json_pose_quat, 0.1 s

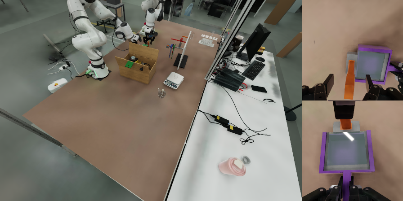R 137 -13 28, 28 31 -91, 75 -67 0, 15. L 216 75 112, -9 7 -99, -59 -81 0, 62. Camera 847 -1159 868, -23 55 -81, 88 47 7
{"right": {"position": [0.137, -0.013, 0.028], "rotation": [0.088, -0.891, -0.399, -0.198], "gripper": 0.015}, "left": {"position": [0.216, 0.075, 0.112], "rotation": [0.020, -0.949, 0.310, 0.056], "gripper": 0.062}}

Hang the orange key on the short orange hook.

{"right": {"position": [0.136, -0.012, 0.028], "rotation": [0.088, -0.891, -0.400, -0.197], "gripper": 0.000}, "left": {"position": [0.214, 0.076, 0.116], "rotation": [0.036, -0.988, 0.148, 0.029]}}
